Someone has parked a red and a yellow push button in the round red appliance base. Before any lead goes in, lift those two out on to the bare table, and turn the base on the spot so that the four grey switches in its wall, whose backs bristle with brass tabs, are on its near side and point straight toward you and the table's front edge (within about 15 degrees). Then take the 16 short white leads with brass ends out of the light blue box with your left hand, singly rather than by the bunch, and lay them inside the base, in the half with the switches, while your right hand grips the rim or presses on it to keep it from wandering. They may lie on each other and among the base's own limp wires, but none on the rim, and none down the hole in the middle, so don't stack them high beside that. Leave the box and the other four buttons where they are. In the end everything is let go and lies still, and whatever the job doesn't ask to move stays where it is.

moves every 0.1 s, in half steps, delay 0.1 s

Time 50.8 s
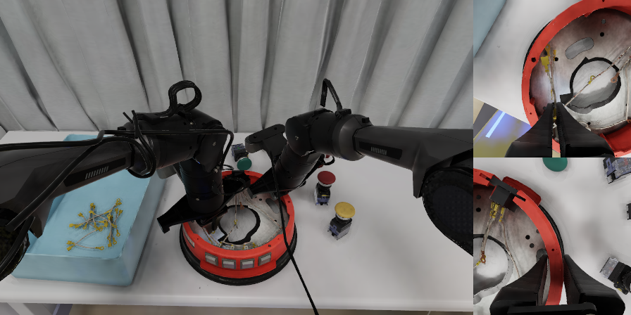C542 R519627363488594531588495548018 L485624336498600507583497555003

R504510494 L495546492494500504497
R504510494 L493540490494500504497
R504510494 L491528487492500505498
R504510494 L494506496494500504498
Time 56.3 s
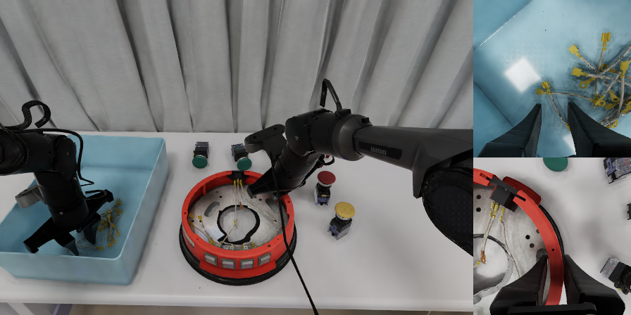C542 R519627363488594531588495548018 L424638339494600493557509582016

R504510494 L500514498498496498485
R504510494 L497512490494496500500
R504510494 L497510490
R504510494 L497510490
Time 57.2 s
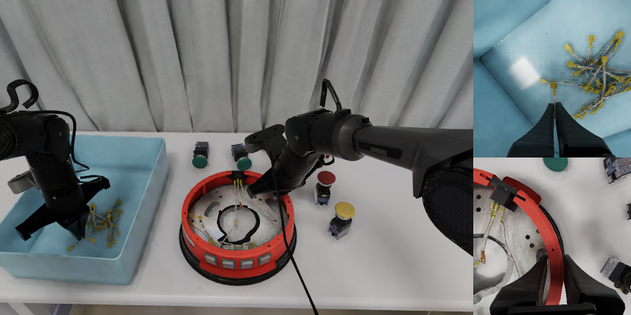C542 R519627363488594531588495548018 L424626338496600494560507580002

R504510494 L631414526537548490499
R504510494 L633456523528534494499
R504510494 L601464522524524496499
R504510494 L543468519516508495499
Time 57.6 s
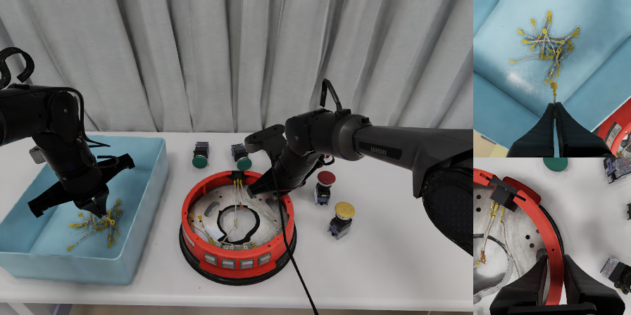C542 R519627363488594531588495548018 L442614340501600510579493560002

R504510494 L507474516510498497499
R504510494 L497476516510496497499
R504510494 L499476516510496497499
R504510494 L501476516510498497499
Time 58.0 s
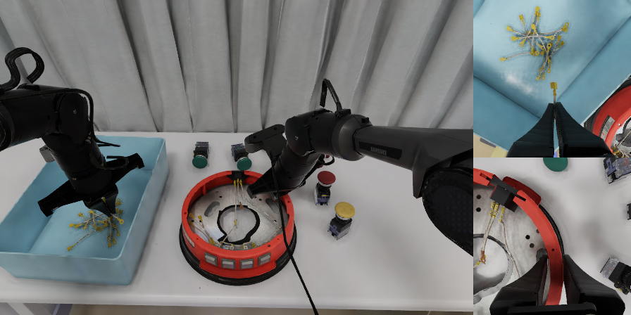C542 R519627363488594531588495548018 L443614340501599510580493560002

R504510494 L503476516510498497499
R504510494 L503476516510498497499
R504510494 L503476516510498497499
R504510494 L503478514510498497499
R504510494 L503482512508498499499
R504510494 L503488510
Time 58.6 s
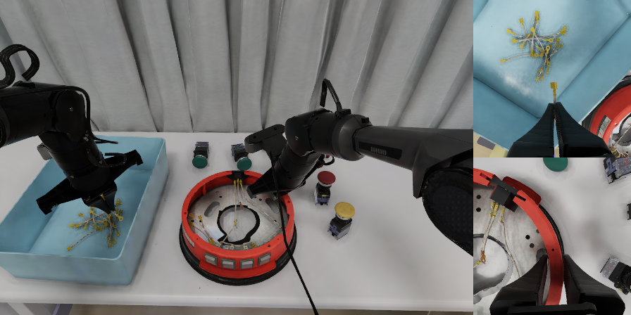C542 R519627363488594531588495548018 L443612341502599513579491561002

R504510494 L502494506
R504510494 L500498502
R504510494 L500500500
R504510494
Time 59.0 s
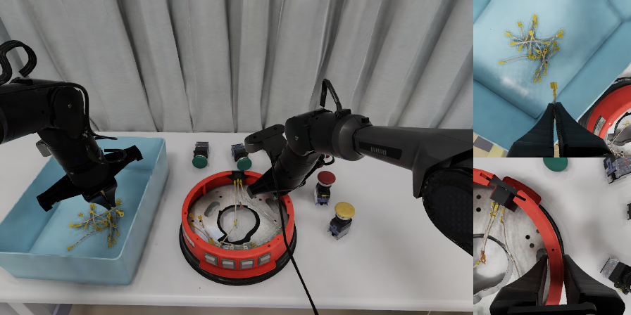C542 R519627363488594531588495548018 L443611342502599514578489561002

R504510494 L570490500502508500499
R504510494 L638482501504514498499
R504510494 L681492498506520498499
R504510494 L685514494502520500499
R504510494 L665530493502516504499
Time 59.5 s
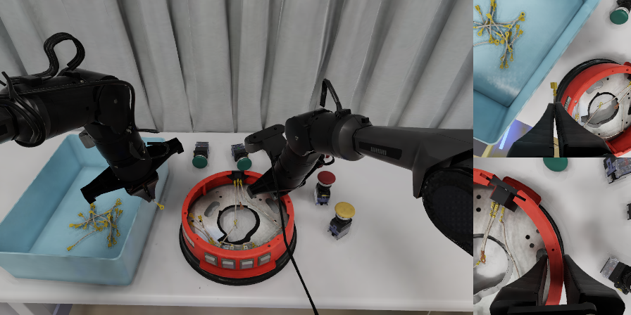C542 R519627363488594531588495548018 L465607343506598519582484554002

R504510494 L649536495502514504499
R504510494 L571544489491508511499
R504510494 L497552482481502517499
R504510494 L457570479477498521499
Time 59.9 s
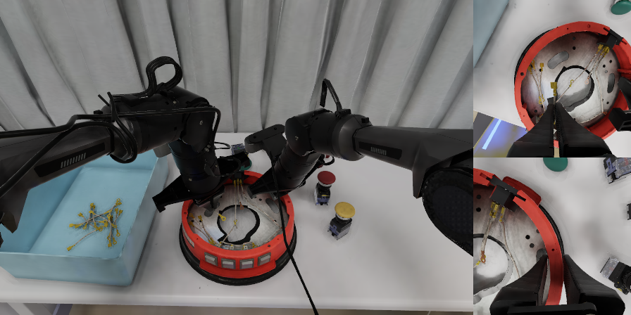C542 R519627363488594531588495548018 L487613342507598517587486548002

R504510494 L453586483479498519499
R504510494 L469586486487502513499
R504510494 L483576491494502508499
R504510494 L490548495
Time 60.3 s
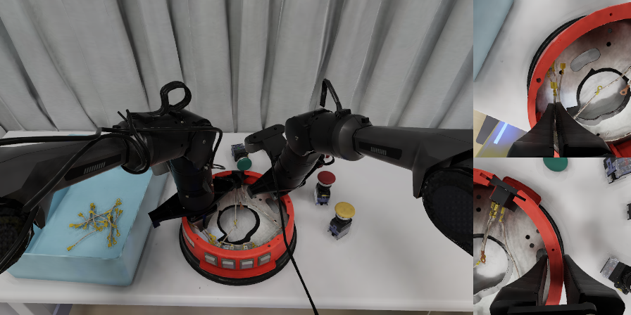C542 R519627363488594531588495548018 L482625340500600508586496550002

R504510494 L490526497
R504510494 L490508499
R504510494 L490500501498502506499
R504510494 L490500499498502506499
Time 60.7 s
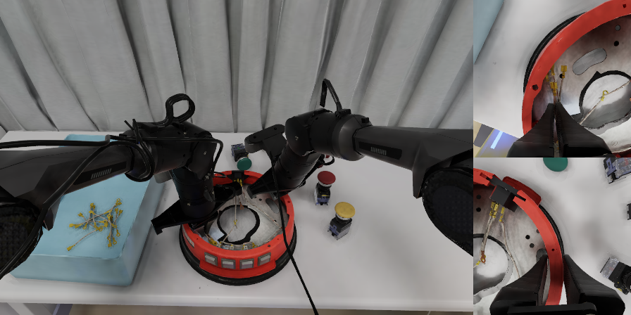C542 R519627363488594531588495548018 L483628340500600509586495550002

R504510494 L490500499498502506499
R504510494 L488502497498502506514
R504510494 L488502495498502506508
R504510494 L488502495498502506500
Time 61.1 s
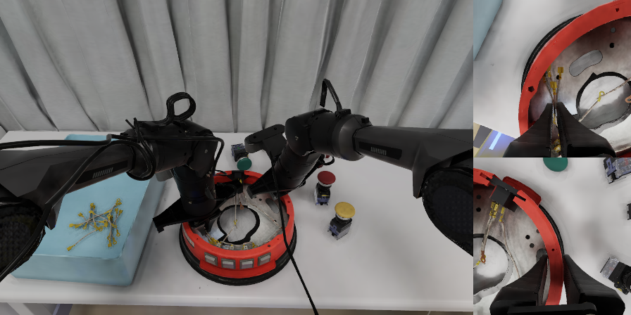C542 R519627363488594531588495548018 L483628341501600509586495550008

R504510494 L488502495498502506500
R504510494 L488502495
R504510494 L492502497
R504510494 L494502498
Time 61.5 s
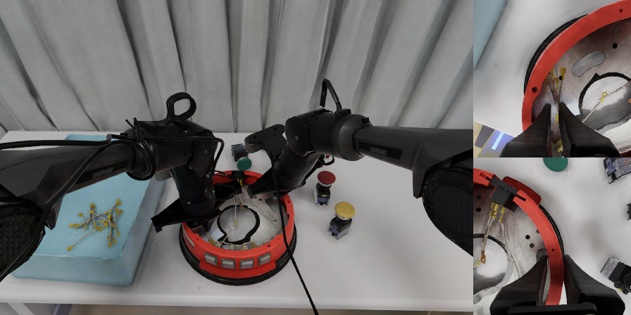C542 R519627363488594531588495548018 L482628341499600509587496550008

R504510494 L504434504515502491500
R504510494 L513366509531502480500
R504510494 L433374508519538491500
R504510494 L353416505501576510500
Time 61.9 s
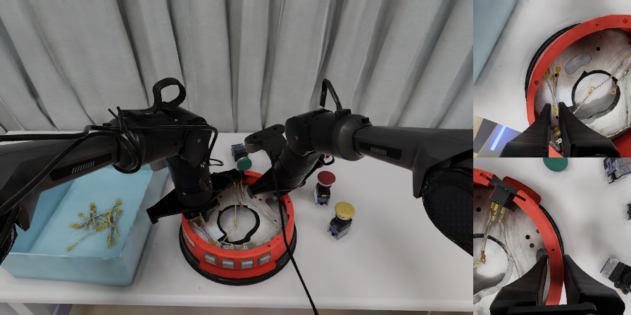C542 R519627363488594531588495548018 L482617342504599517588489547008

R504510494 L314468500493596522500
R504510494 L322490495493596520500
R504510494 L348504496493592514500
R504510494 L360516499491592511500
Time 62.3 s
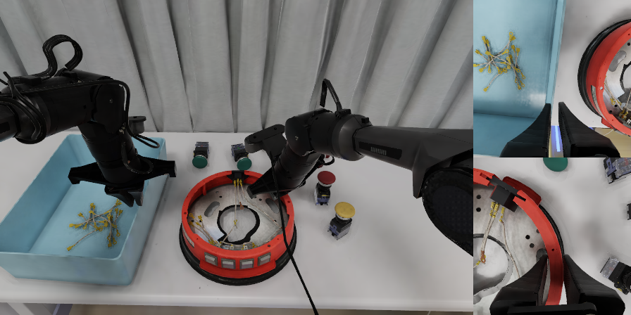C542 R519627363488594531588495548018 L452609342500599512600500501008

R504510494 L368540502487590509512
R504510494 L372558502485590509512
R504510494 L390574501484582505506
R504510494 L402582502484576505500
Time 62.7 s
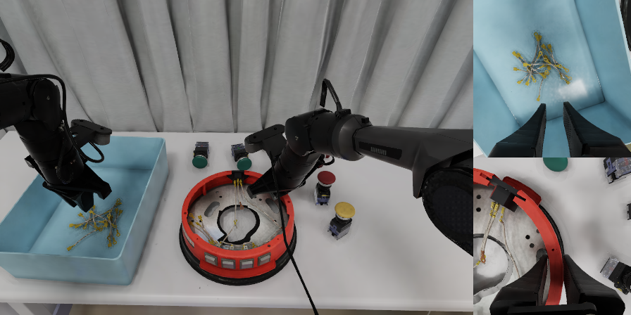C542 R519627363488594531588495548018 L426615342498600503585504447020

R504510494 L452590503490534499500
R504510494 L496596502494494496500
R504510494 L520590499496480494500
R504510494 L526578500498484494500
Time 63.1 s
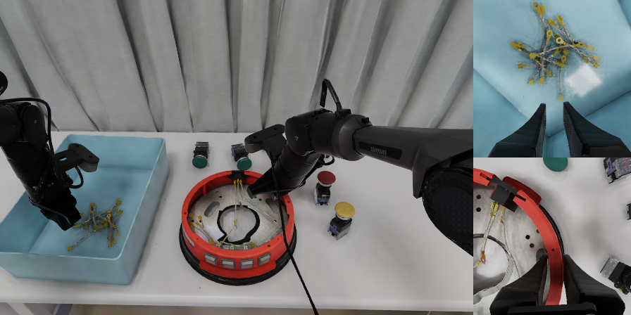C542 R519627363488594531588495548018 L418627342497600498577501436020

R504510494 L522550501500492494500
R504510494 L520528501500494496500
R504510494 L516514499500496496500
R504510494 L516510499500496496500
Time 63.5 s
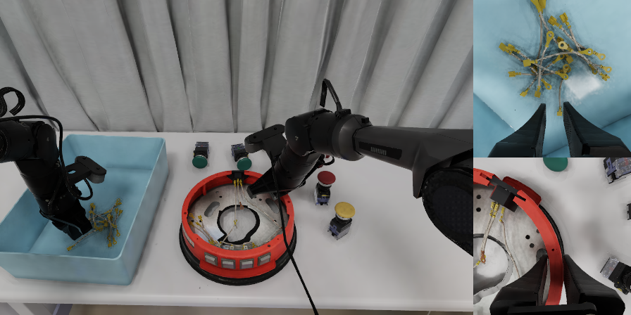C542 R519627363488594531588495548018 L419634343497600499579501439020

R504510494 L514510497500496496500
R504510494 L514510497500496496500
R504510494 L512510497
R504510494 L508506499
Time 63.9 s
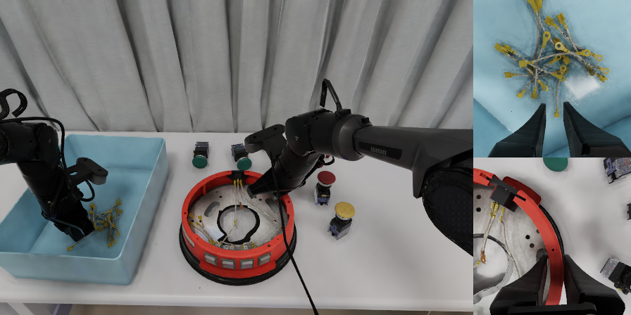C542 R519627363488594531588495548018 L420634342498600498580501440020

R504510494 L506504500
R504510494
R504510494
R504510494
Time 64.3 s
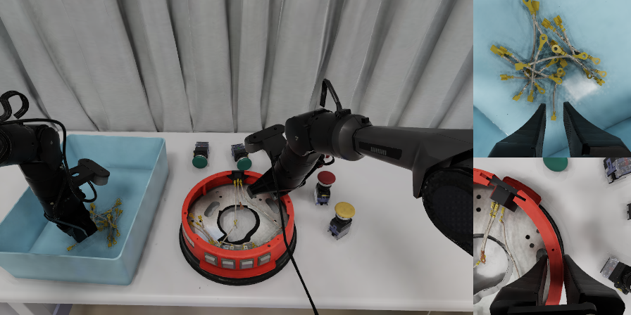C542 R519627363488594531588495548018 L421635342499600498580500440020

R504510494
R504510494 L502510502
R504510494 L506520504
R504510494 L504528504
R504510494 L500532500
R504510494 L498524498
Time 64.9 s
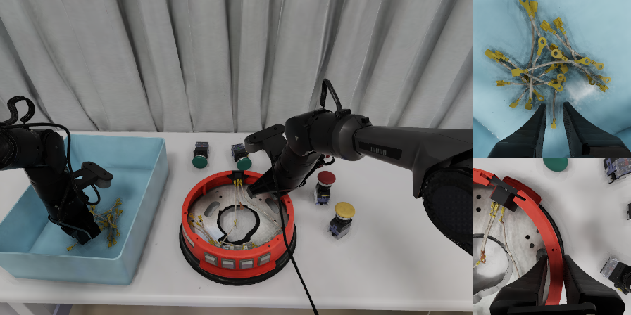C542 R519627363488594531588495548018 L422639343499600499580500440020

R504510494 L498516498
R504510494 L498514498
R504510494 L498514498
R504510494 L498512498
R504510494 L498512498
R504510494 L498512498498498500480
R504510494 L498512498498498500480
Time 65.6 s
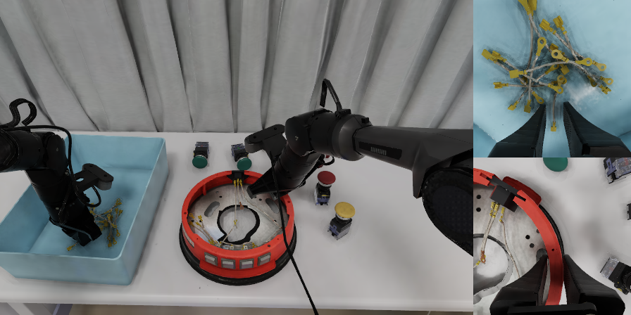C542 R519627363488594531588495548018 L422639343499600499580500440013

R504510494 L496512498498500500493
R504510494 L496512498
R504510494 L496510498
R504510494 L498510498
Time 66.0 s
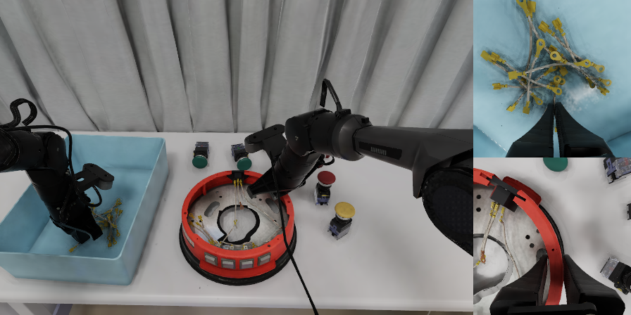C542 R519627363488594531588495548018 L422639343499600499581500441002

R504510494 L498444500
R504510494 L498376502
R504510494 L498352502506452498499
R504510494 L500348504514402495499
R504510494 L542390499519366491499
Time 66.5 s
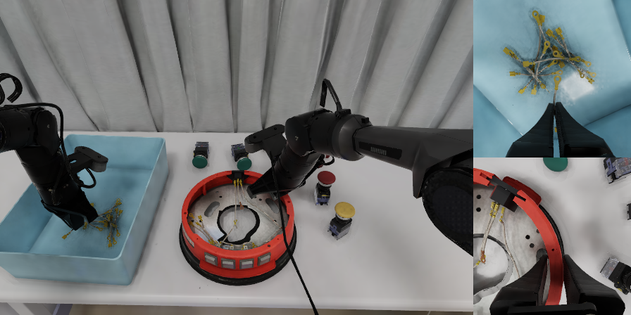C542 R519627363488594531588495548018 L422623343499600501591501458002

R504510494 L584420495517352487499
R504510494 L609442493517356483499
R504510494 L613454491515362479499
R504510494 L582462497515394483499
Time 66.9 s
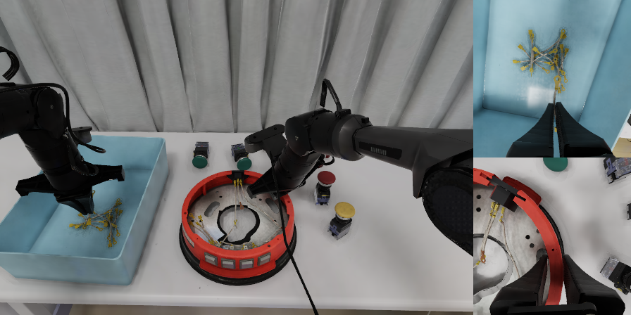C542 R519627363488594531588495548018 L437614342501600509593496537002

R504510494 L558466502513424485499
R504510494 L522474505508468493499
R504510494 L498480506506496498499
R504510494 L492482505506506502499
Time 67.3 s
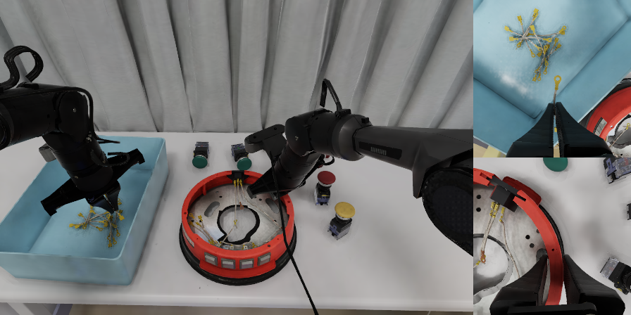C542 R519627363488594531588495548018 L444613341503599512577490563002

R504510494 L496482506506506502499
R504510494 L496482506
R504510494 L496482506
R504510494 L496482506
R504510494 L496480506
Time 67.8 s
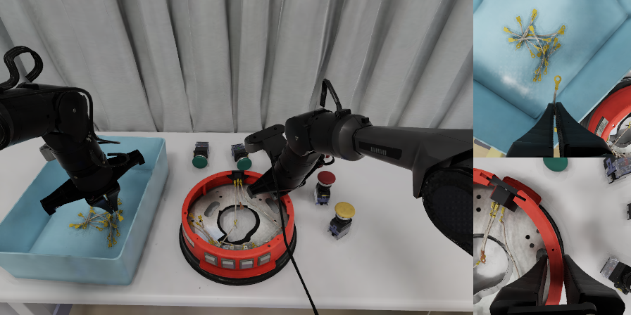C542 R519627363488594531588495548018 L443613341503599512578490562002

R504510494 L496484506
R504510494 L496488504
R504510494 L498492504
R504510494 L498494504
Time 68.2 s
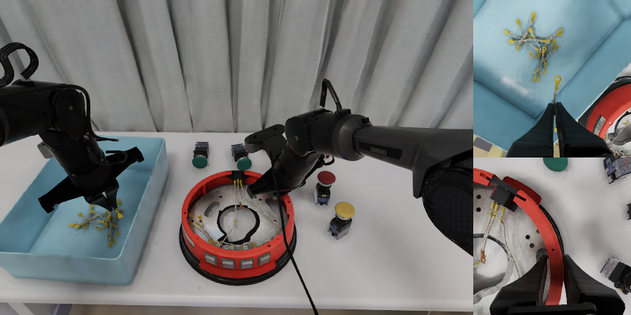C542 R519627363488594531588495548018 L443611342503599514579489561002

R504510494 L498496504
R504510494 L500496502
R504510494
R504510494
